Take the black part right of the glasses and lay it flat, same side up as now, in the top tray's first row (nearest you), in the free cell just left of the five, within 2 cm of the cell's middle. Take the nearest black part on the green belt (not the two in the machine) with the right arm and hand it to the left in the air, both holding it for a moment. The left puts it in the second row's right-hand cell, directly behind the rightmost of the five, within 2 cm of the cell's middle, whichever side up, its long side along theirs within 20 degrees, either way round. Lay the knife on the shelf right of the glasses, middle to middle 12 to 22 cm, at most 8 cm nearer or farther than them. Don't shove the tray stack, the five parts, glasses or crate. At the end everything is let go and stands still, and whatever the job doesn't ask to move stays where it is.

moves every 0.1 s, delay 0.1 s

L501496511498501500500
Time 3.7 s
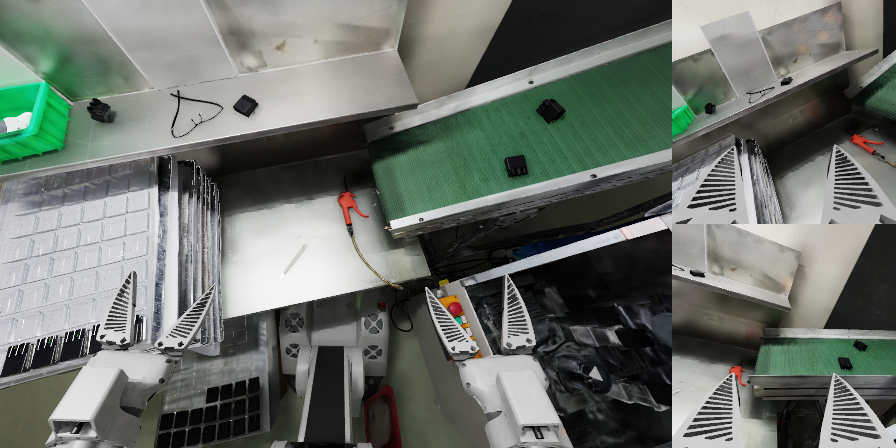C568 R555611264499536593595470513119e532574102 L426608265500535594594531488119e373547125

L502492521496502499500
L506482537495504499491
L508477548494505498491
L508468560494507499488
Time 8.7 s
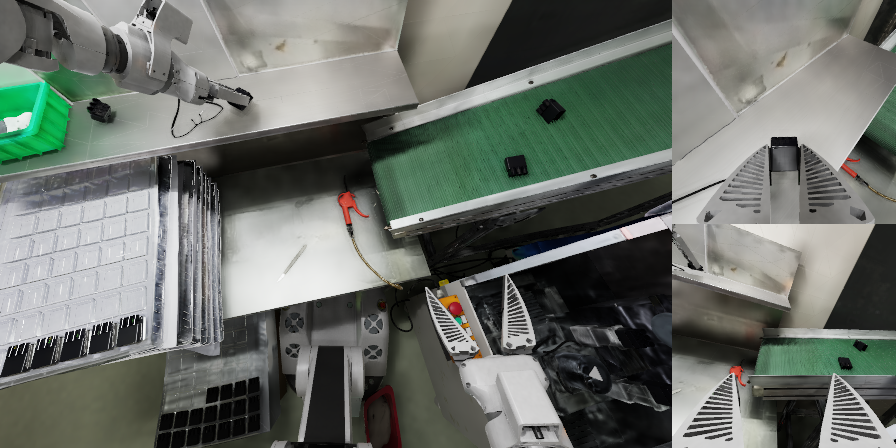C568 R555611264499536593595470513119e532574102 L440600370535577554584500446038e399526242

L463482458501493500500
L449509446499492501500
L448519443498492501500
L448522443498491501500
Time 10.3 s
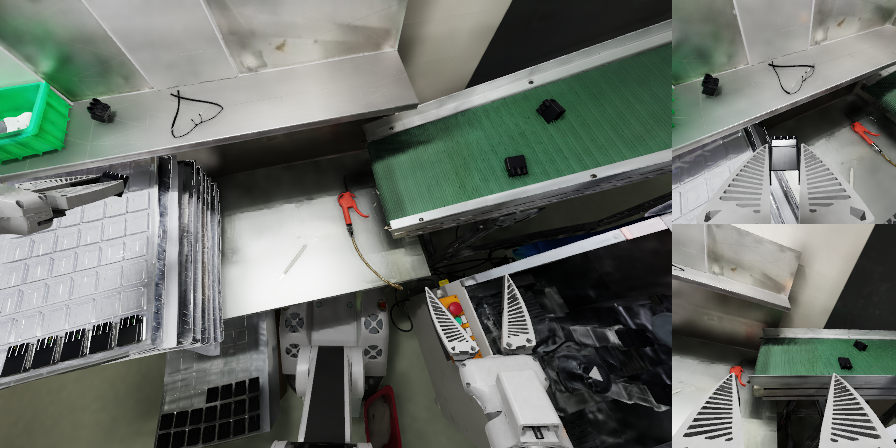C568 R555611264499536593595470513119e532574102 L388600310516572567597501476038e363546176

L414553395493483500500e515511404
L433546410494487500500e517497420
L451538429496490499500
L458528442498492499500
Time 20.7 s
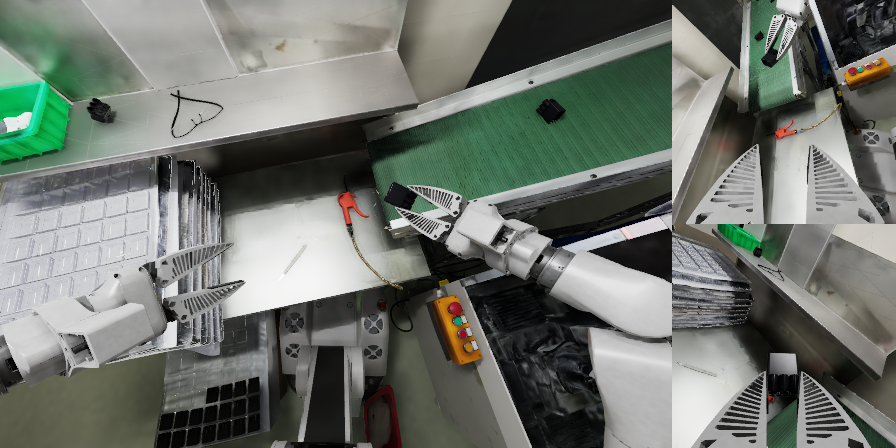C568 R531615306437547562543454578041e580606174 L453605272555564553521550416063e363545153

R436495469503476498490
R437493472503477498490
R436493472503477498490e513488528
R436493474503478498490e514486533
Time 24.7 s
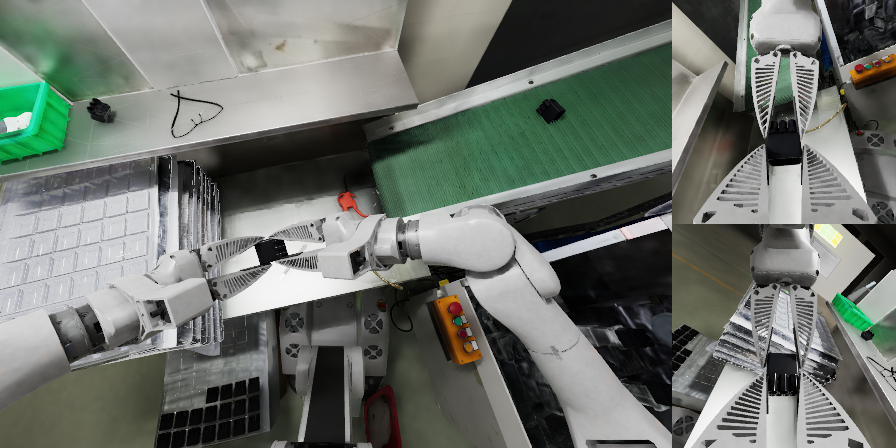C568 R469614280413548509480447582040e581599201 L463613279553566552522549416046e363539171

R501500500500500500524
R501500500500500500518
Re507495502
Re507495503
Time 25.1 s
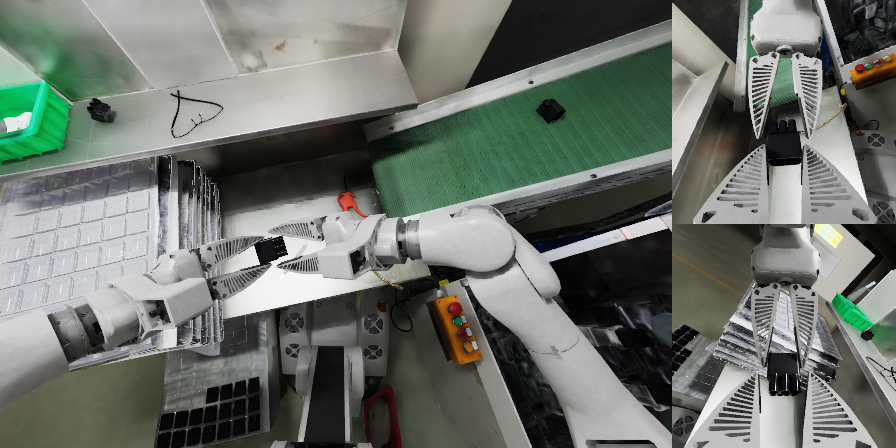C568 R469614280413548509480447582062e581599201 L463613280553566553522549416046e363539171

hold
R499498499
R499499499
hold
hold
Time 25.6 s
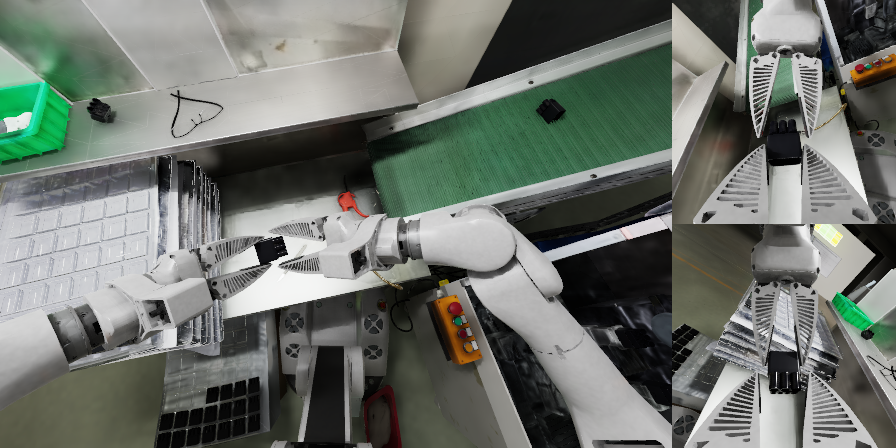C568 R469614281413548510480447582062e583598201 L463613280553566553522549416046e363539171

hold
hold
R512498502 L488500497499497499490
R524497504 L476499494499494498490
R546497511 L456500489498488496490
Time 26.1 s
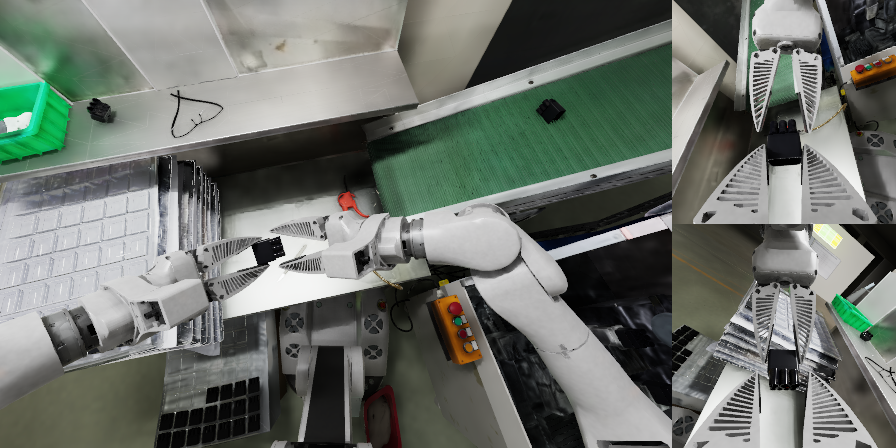C568 R471612281412547509480446582062e585597201 L460612279553566553524549416046e363541167

R559497512e532477497 L443503484497484494490
R568496516e535472500 L435508481495478492490
R573494522 L435510480495474491490
R573491524 L442513481494473491490
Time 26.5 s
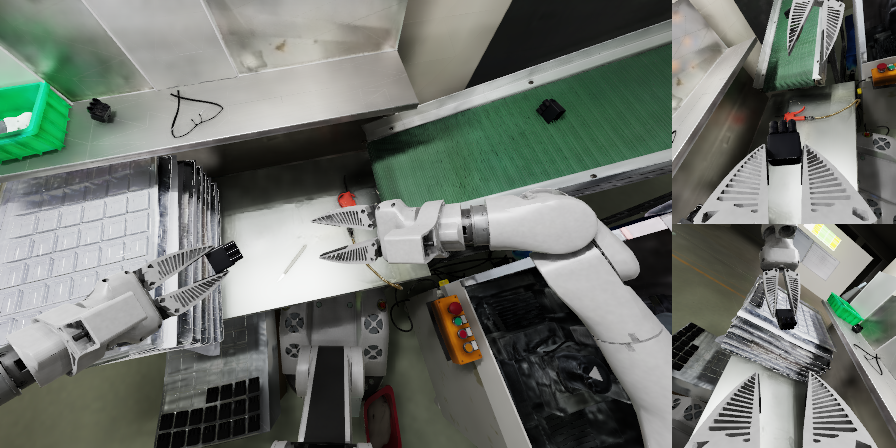C568 R493610285412547509480447582062e594589200 L438613274544564563548543423046e366551144

R571490523 L449514483494473491490
R567489522e513476513 L455514485495473491490
R563489521e520464515 L458514486496472491490
R551491518 L460514486495473491490
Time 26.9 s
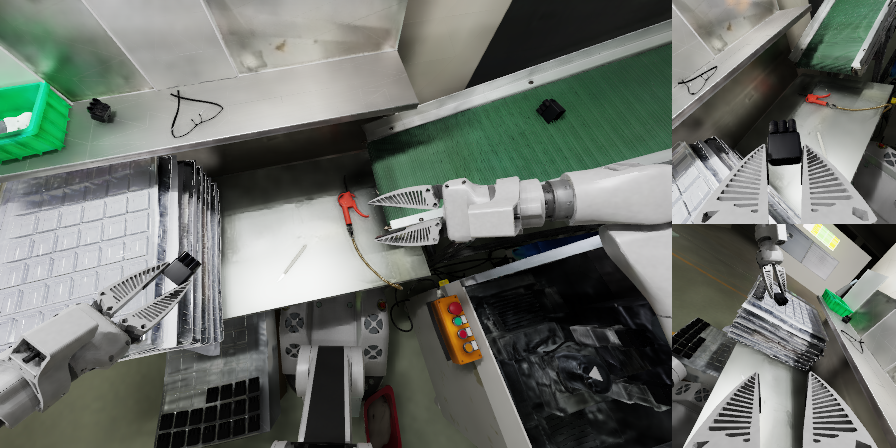C568 R519606292412547508479448583062e600582204 L418618268526565572577530444046e376559127

R541488518502501498500 L460513487495473491490
R520493509e510479507 L459512489496473491490
R511491508503501499500 L460511489497473491490e527536497
R503494504 L461511489497473491490e528541506
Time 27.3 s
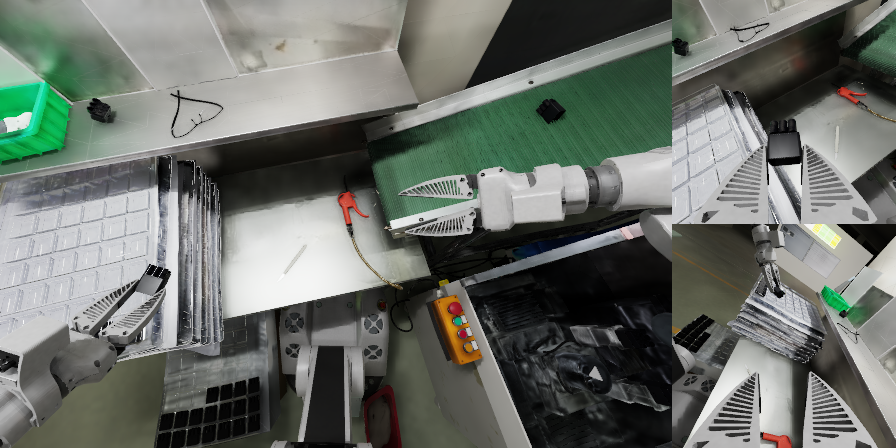C568 R531604296413548508479448583062e605572207 L402624262507568573596516476046e386571121

L458512489496473491490
L460515490497475491490
Re506490500 L454520488496475492490
Re507488500 L464521489497481494490e501501500
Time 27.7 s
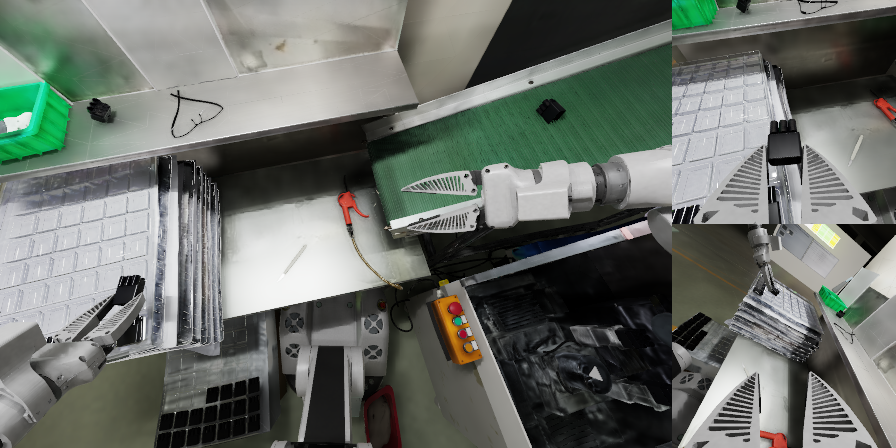C568 R531604296413548509479447582062e606571207 L388630258490572569599504510045e393581122

R503493504 L474518492498487497490e497492495
R500498501 L489511495499494498490
R500503498 L495504498
R500504498
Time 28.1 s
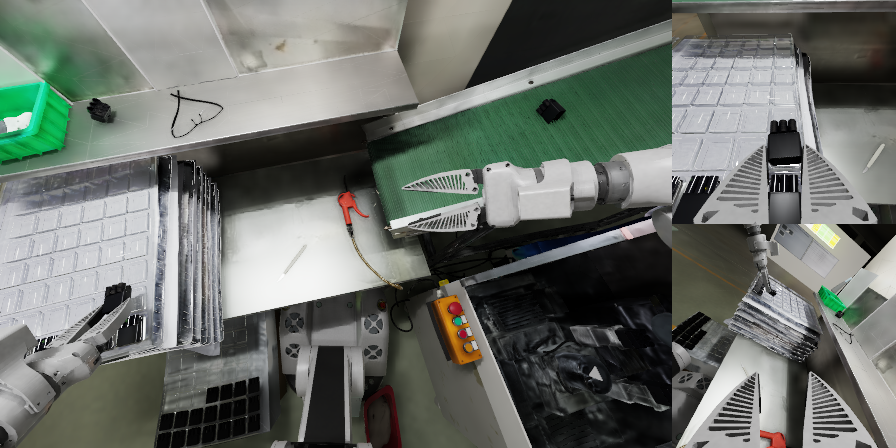C568 R532603297413548510480446582062e607568207 L380635255483574565597500525045e394581122

L498500501
L498500501
L498500500
hold
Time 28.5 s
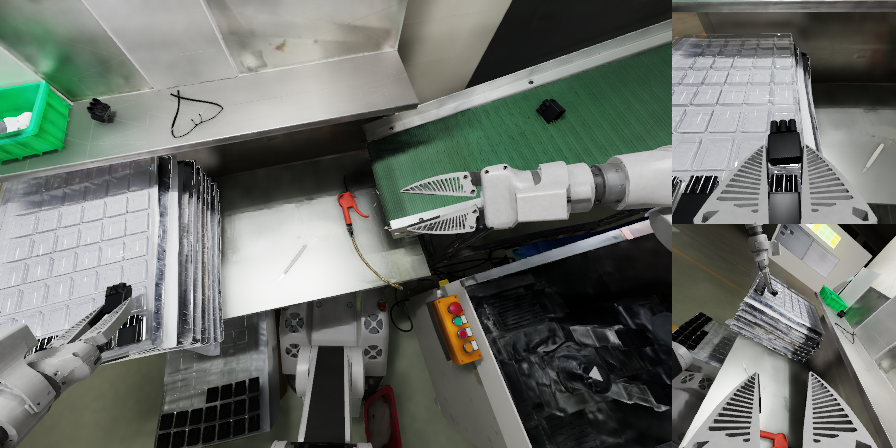C568 R532604297413548509479447582062e607568207 L380635255483574565597500525045e394581122

hold
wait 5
L499507501
L499514501
L501516500e489481493
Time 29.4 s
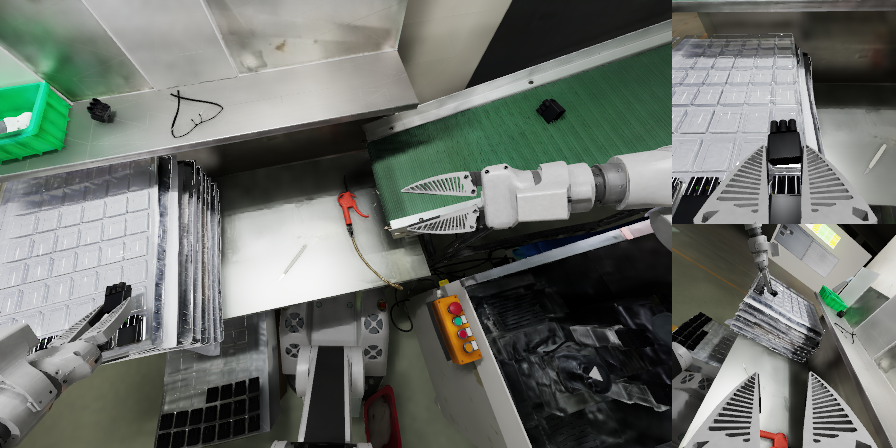C568 R532604297413548509479447582062e607568207 L379637255483574565597500525045e393580121

L501514499e485476493
L500513498
L500512498
L501511499e493490499
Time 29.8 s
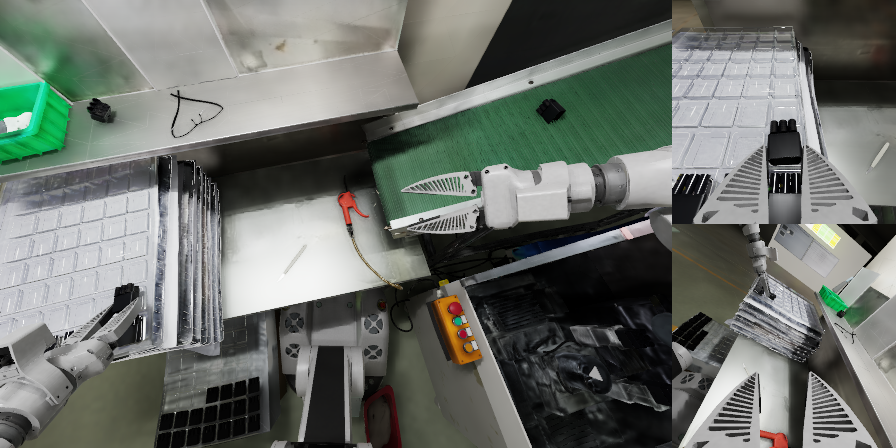C568 R532604297413548509479447582062e607568207 L379642255483574565597500525045e390574119

L501510499e492490499
L500506499499500500514
L500503499499500500510
L502502499499501500508
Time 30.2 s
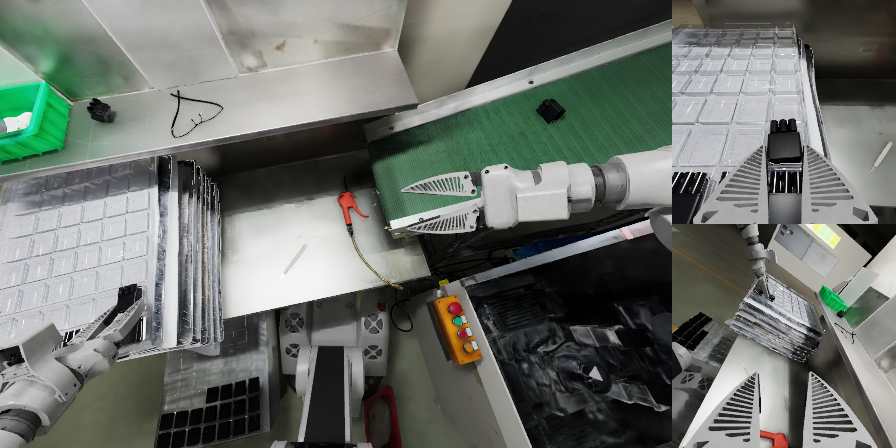C568 R532604297413548509479447582062e607568207 L378645255483574565597500526050e388572119

L503501499
L502501499
L501501499
hold
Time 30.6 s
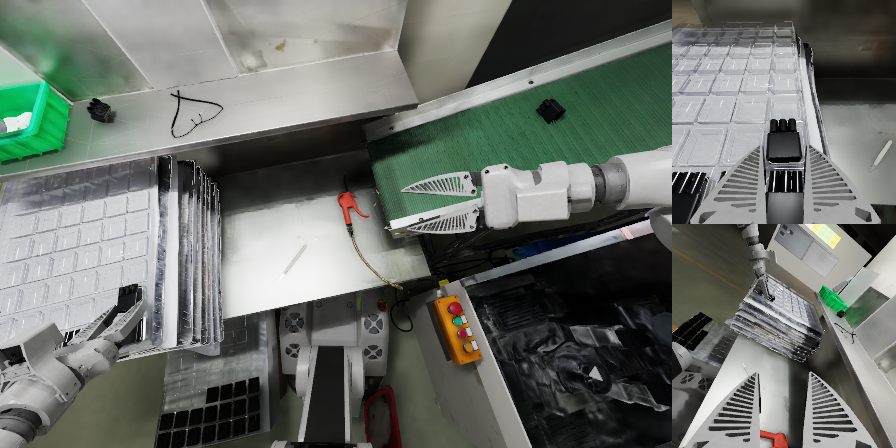C568 R532604297413548509479447582062e607568207 L379645255483574565597500525054e388572119

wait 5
L502489497
L503478494
L512464501501502500500
L520455509501504500500e477481512
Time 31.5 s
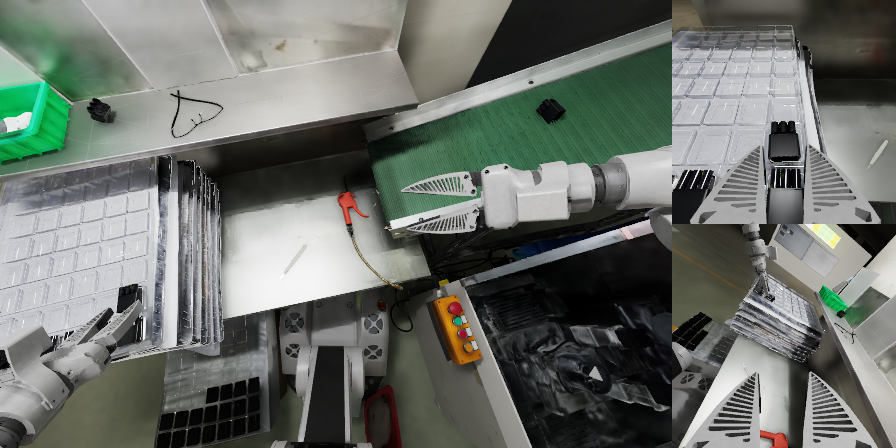C568 R532604297413548509479447582062e607568207 L380639254484575565597499525054e387570119

L539471522501511501496e467478523
L554494528500518502500
L564507529500521501493
L559508532501520501500
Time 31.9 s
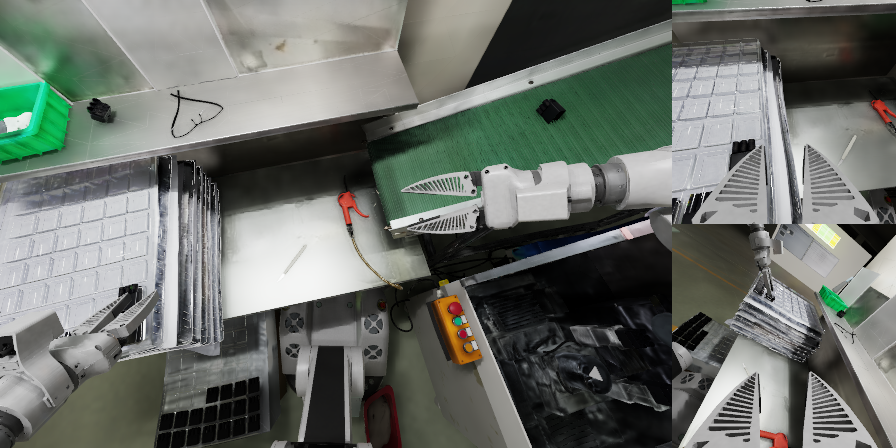C568 R532604297413548509479447582062e607568207 L398632261496575566600499508049e378565128

L556516532501519501495e474493548
L552521533502518502500e476491552
L547531531501517501500
L542536532501515501500
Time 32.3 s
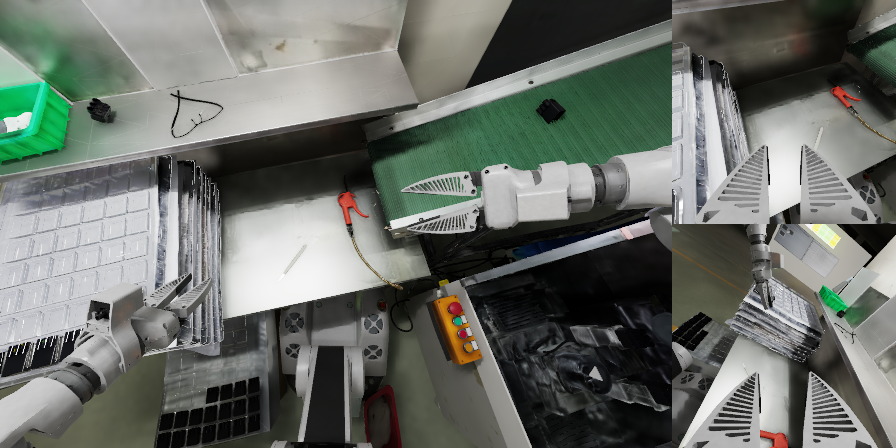C568 R532604297413548509479447582062e607568207 L422642271514575564598498481043e370565146

L533542532502512502500
L528545533502511502500
L523548533502509501500
L519547536503508501500
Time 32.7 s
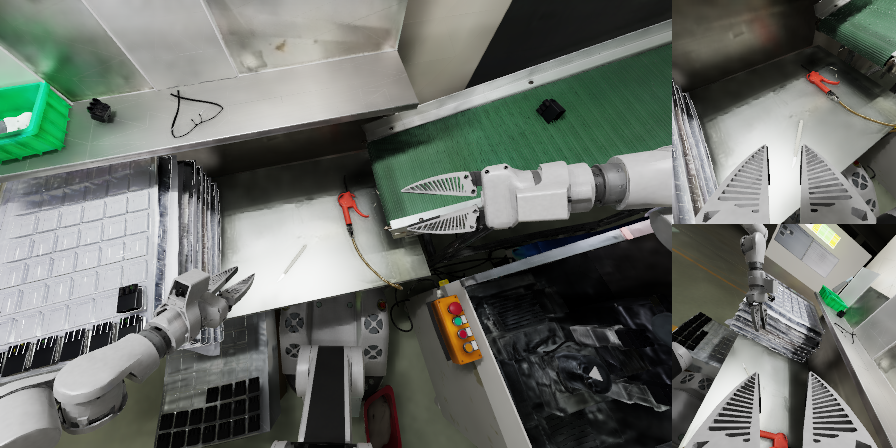C568 R532604297413548509479447582062e607568207 L438664278525577559593498463043e368568166

L520546536503507501500
L522547536503507500500
L524548536502507499500
L525549535502507500500
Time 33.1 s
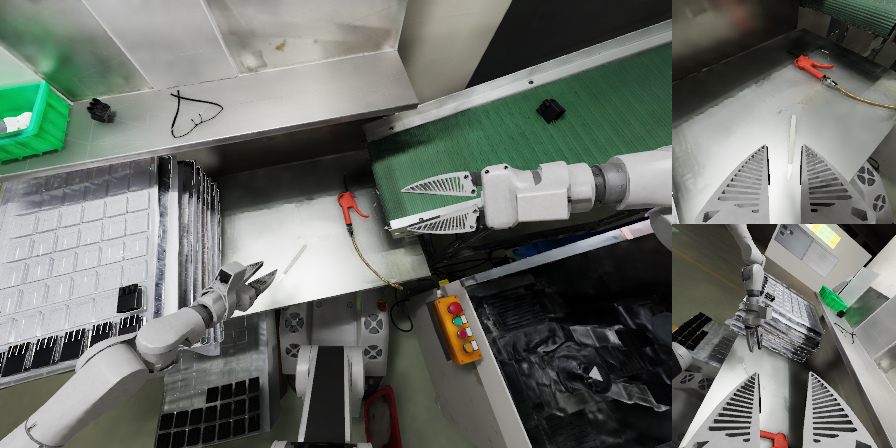C568 R532604297413548509479447582062e607568207 L446688287531577555588499452043e375580181

L523546532502506500500
L522544529502505499500
L514533522502503499500
L509522515
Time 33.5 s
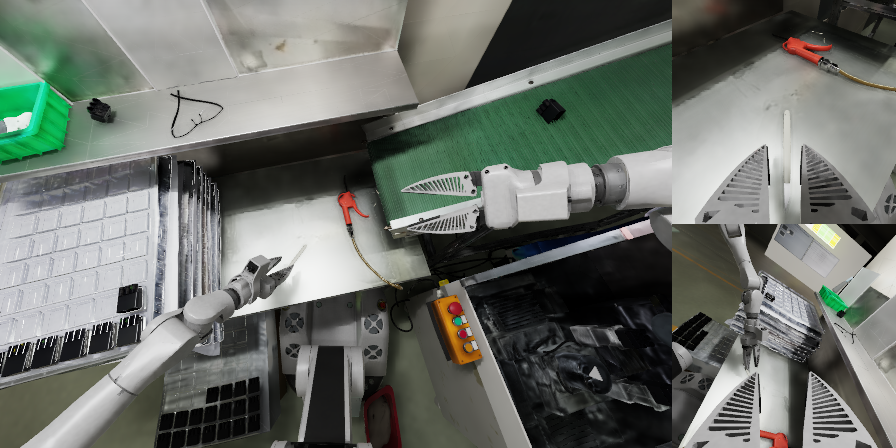C568 R532604297413548509479447582062e607568207 L454708295535577553584499445043e386590192

L505509509
L504502504
L503498503
L503499502
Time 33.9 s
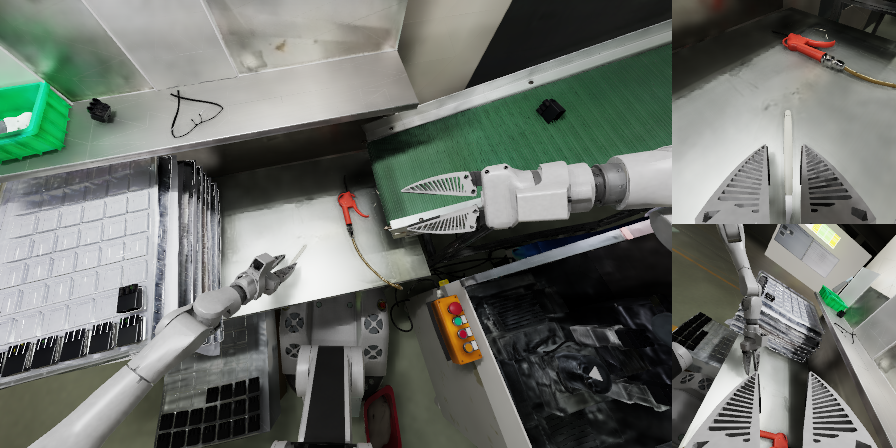C568 R532604297413548509479447582062e607568207 L455712298536577553584499445043e390593195

L503499501
L503499501
L502499501
hold
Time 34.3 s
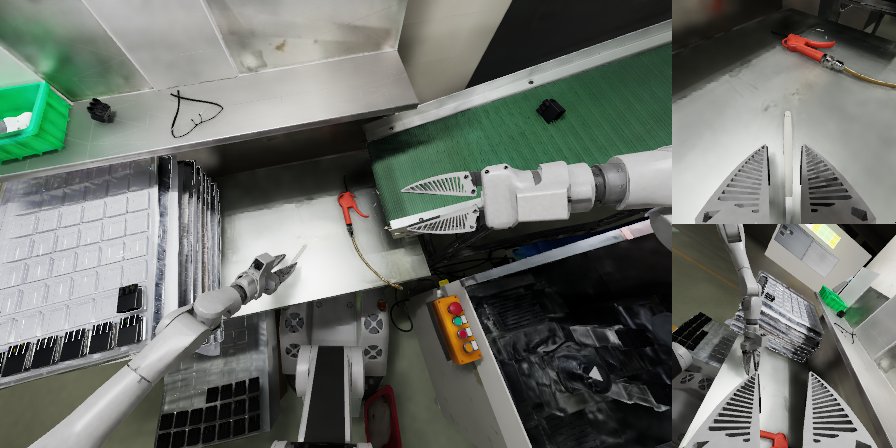C568 R532604297413548509479447582062e607568207 L455712298536577553583500445043e390593195

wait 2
L501502501
L502504501
L502505501
L503504501500501500500
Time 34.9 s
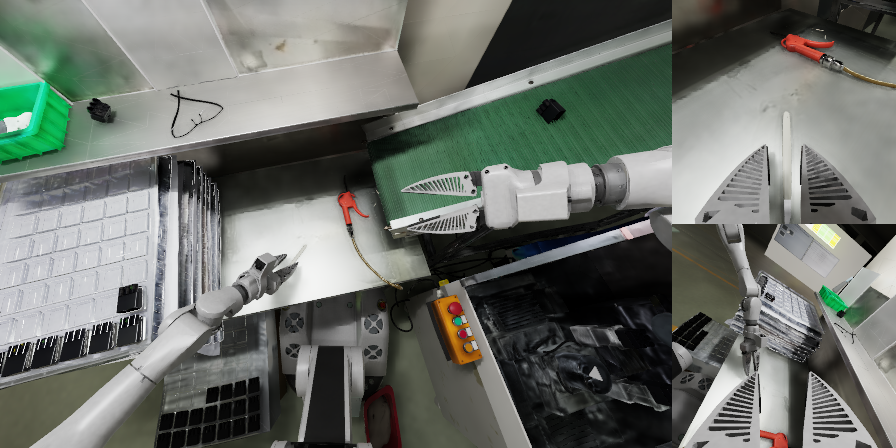C568 R532604297413548509479447582062e607568207 L456713298536576554583500445043e391594196

L503504502
L502505502
L502505502500501500500
L502505501
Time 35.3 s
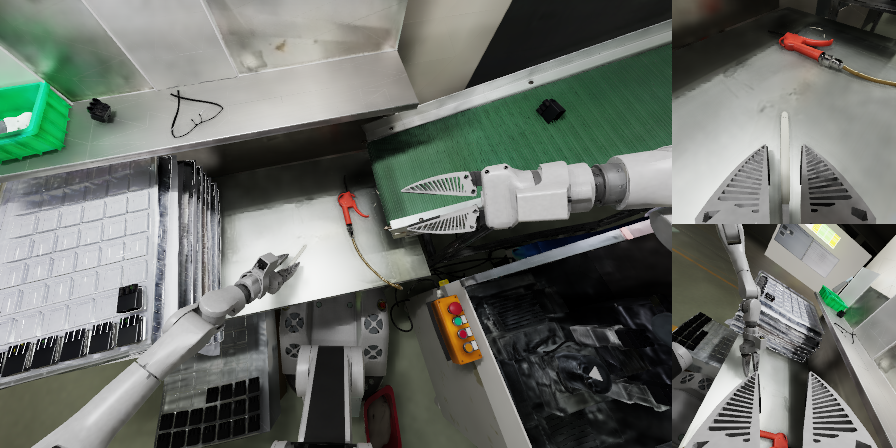C568 R532604297413548509479447582062e607568207 L457715299537576553583500444043e392594197

L501504502
L501504501
L500503501
L500502500
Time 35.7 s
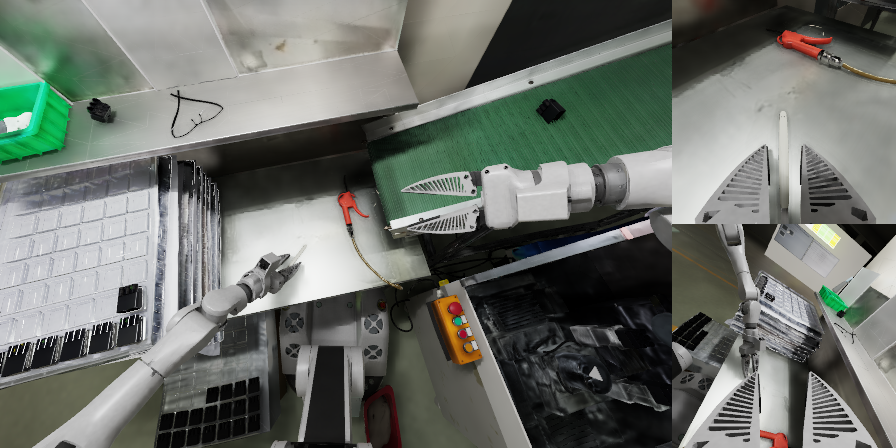C568 R532604297413548509479447582062e607568207 L458716299537576553582500443043e393595198

L499502500
L499503499
L499503499
L500502500
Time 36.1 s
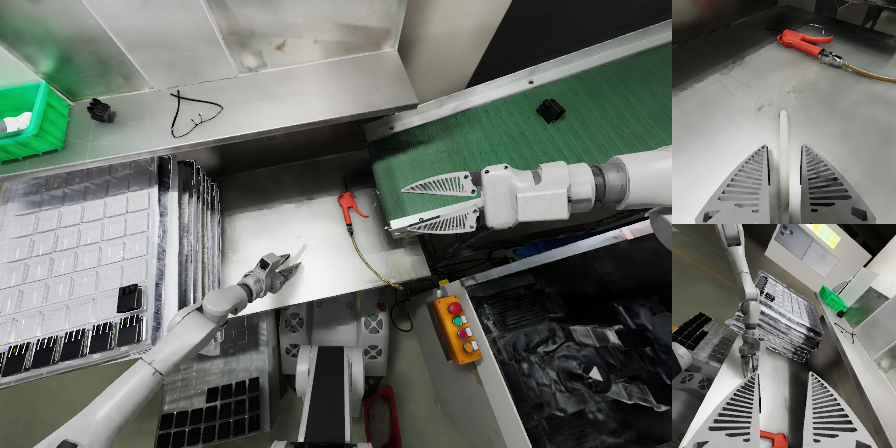C568 R532604297413548509479447582062e607568207 L458717299537576553582500443043e394595198

L500502500
L500500500
L500500500
hold
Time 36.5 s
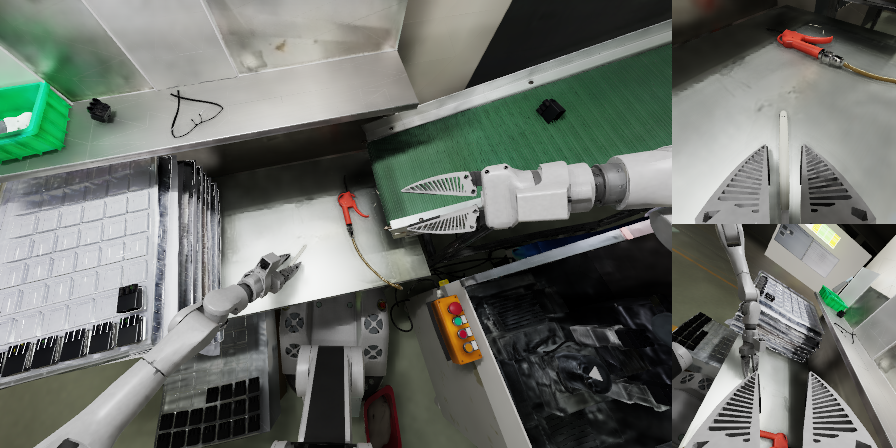C568 R532604297413548509479447582062e607568207 L458717300537576553582500443043e394595198

hold
hold
L499502499500500500495
L500502499500500500495
L500502499500500500490
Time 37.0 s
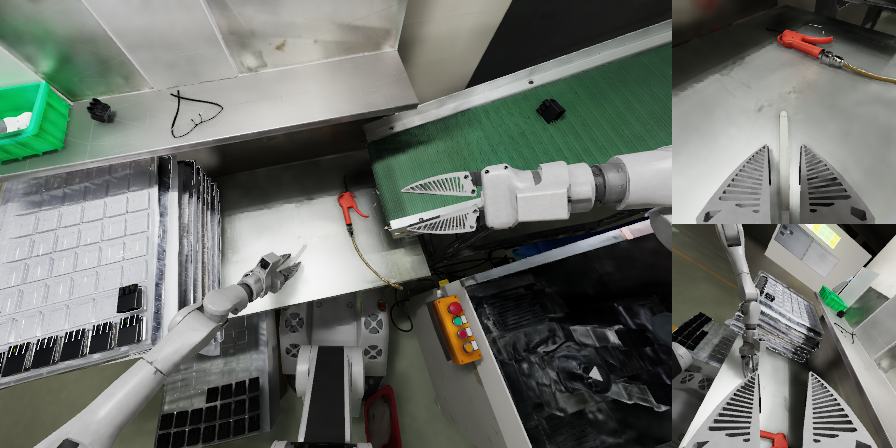C568 R532604297413548509479447582062e607568207 L458717300537576553582500443039e394595198

L499501500500500500490
L499501500500500500490
L498501500500500500490
L498501500500500500490
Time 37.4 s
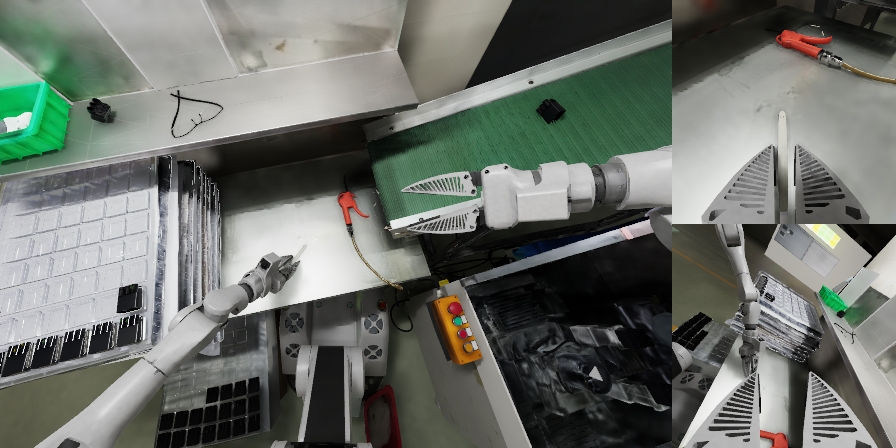C568 R532604297413548509479447582062e607568207 L459717300537576553582500443023e394595198

L498501500500500500490
L499501500500500500492
L499501500500500501494
L499501500500500501495
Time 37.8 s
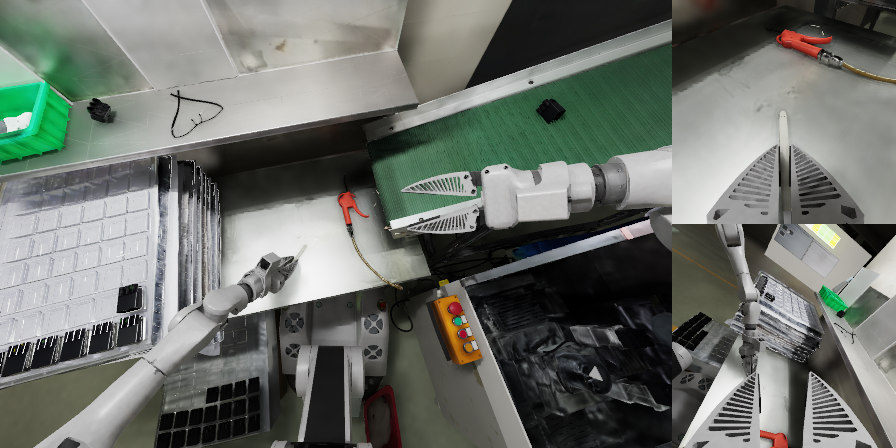C568 R532604297413548509479447582062e607568207 L459717300537576553582500443012e394595198

L499501500500500500495
L499501500500500500495
L499501500500500500505
hold
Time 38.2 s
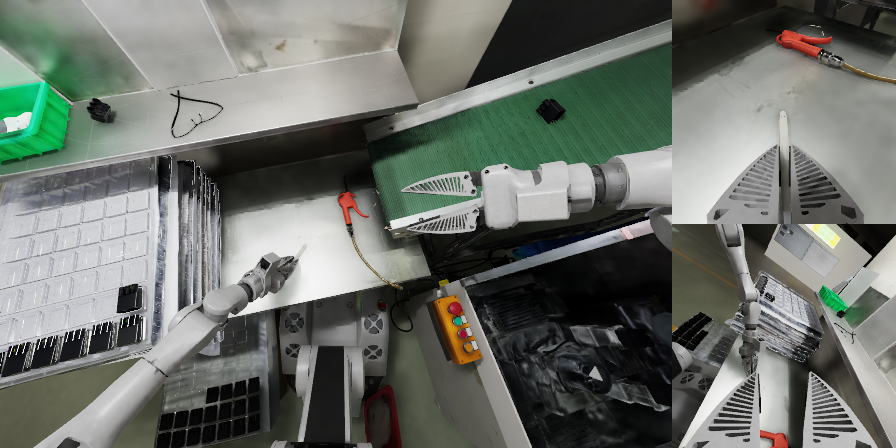C568 R532604297413548509479447582062e607568207 L459717300538576553582500443012e394595198

hold
hold
L499489499
L499478499
L499459501
